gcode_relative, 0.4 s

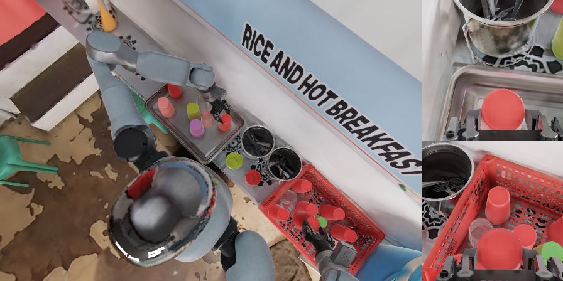R 237 -395 277, 44 16 -88, 35 -94 0, 51. L 363 153 120, 5 -47 -88, -99 -10 1, 52. Camera 67 -34 1142, 16 16 -98, 69 -73 -1

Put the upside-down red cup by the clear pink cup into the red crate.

T1 G91 G1 X-17.0 Y-77.3 Z-59.6 A0.0 B0.1 C-10.5 S49.8
T2 G91 G1 X-0.3 Y0.1 Z-16.3 A0.0 B0.0 C0.0 S48.1
